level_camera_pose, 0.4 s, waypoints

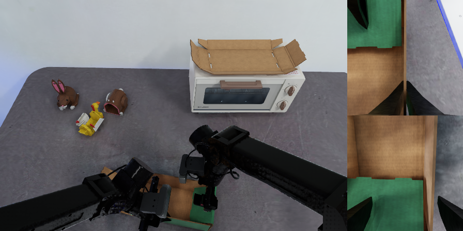R 86 679 252, -18 98 -10, 20 14 97, 74. L -13 684 182, 62 78 -8, -19 4 -98, 2. Camera 739, 1 79 62, 100 -1 0
R522670313482598490520514597074 L497671296562578492481504402002

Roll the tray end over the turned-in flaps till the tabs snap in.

R525669313494600502547501588078 L497671297561579496482508402000
